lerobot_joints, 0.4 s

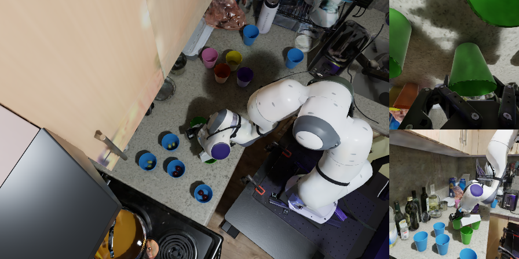R joints -24 22 31 -138 -108 149 132, 527 45 75, 49 -29 -82, 50 87 -1, 78. Camera 285 389 1424, 17 -22 -96, -79 -61 0
{"j1.pos": -23.9, "j2.pos": 22.2, "j3.pos": 30.5, "j4.pos": -137.9, "j5.pos": -107.9, "j6.pos": 149.1, "j7.pos": 132.1, "grip.pos": 89}

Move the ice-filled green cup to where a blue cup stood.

{"j1.pos": -24.0, "j2.pos": 23.4, "j3.pos": 30.4, "j4.pos": -137.7, "j5.pos": -110.6, "j6.pos": 148.8, "j7.pos": 134.5, "grip.pos": 44}
